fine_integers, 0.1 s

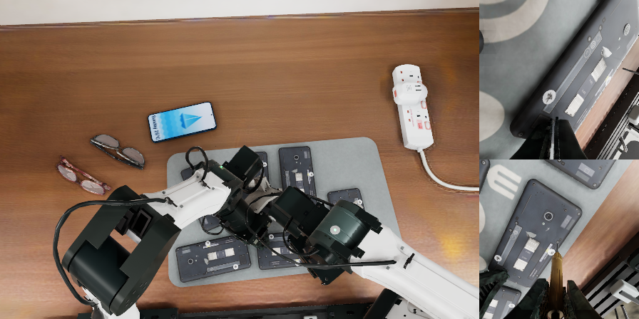R 122 -116 104, -1 -1 -100, -82 -58 1, 10. L 162 -30 22, -43 -50 -75, -48 -57 66, 0. Camera 35 20 886, 34 0 -94, -3 -100 -1
12185,-11637,10377,27803,-14392,-69,1002,16173,-2964,2217,22954,-8402,-3200,0

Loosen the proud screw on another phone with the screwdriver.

12158,-11626,10161,27745,-14448,-67,0,16274,-2730,1682,23191,-8584,-3192,0
